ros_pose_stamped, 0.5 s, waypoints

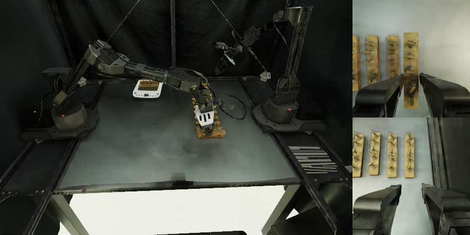R 363 -251 89, 2 64 -77, 100 -3 0, 27. L -126 -122 64, -1 -32 -95, -100 3 0, 22. Camera -696 24 588, 79 -3 -62, -4 -100 -1
right_pose: {position: {x: 0.3632, y: -0.2509, z: 0.0891}, orientation: {x: -0.676, y: -0.654, z: -0.243, w: 0.237}}
right_gripper: {position: 0.0273}
left_pose: {position: {x: -0.1258, y: -0.1217, z: 0.0644}, orientation: {x: 0.686, y: -0.709, z: 0.115, w: 0.118}}
left_gripper: {position: 0.0221}

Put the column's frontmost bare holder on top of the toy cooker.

right_pose: {position: {x: 0.3631, y: -0.2509, z: 0.0889}, orientation: {x: -0.676, y: -0.654, z: -0.243, w: 0.237}}
right_gripper: {position: 0.0268}
left_pose: {position: {x: 0.0449, y: 0.0031, z: 0.0739}, orientation: {x: 0.689, y: -0.708, z: 0.111, w: 0.110}}
left_gripper: {position: 0.0000}
